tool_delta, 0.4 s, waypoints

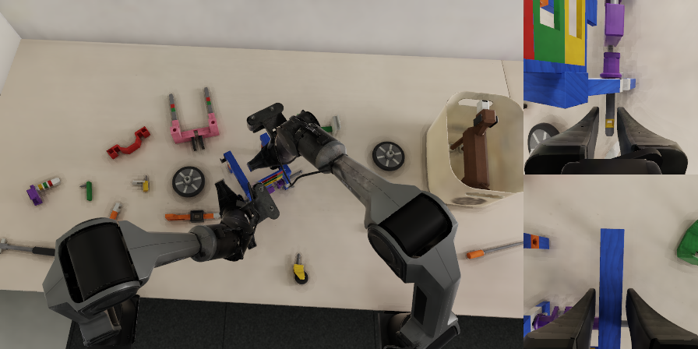R 36 795 362, -13 97 22, 87 0 49, 27. L -53 838 257, -3 84 54, 44 50 -75, 17. Camera 878, 0 93 37, 100 0 0

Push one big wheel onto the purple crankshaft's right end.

R500500489501500500499 L500500500500500500499
